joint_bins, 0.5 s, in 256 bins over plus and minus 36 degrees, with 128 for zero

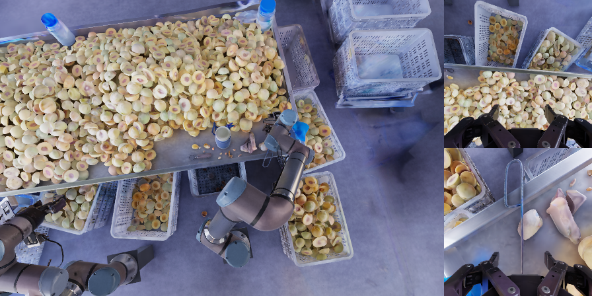R joints 46 -62 95 -123 -90 -9, 547 -642 55, 0 1 -100, 56 83 0, 87. L joints 72 -126 112 -103 -81 -16, 377 368 421, 50 0 -87, -1 100 -1, 88. Camera 248 -282 1354, 21 -4 -98, -19 -98 0

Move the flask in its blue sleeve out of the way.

128 128 128 128 128 128 254 111 168 96 128 120 153 255
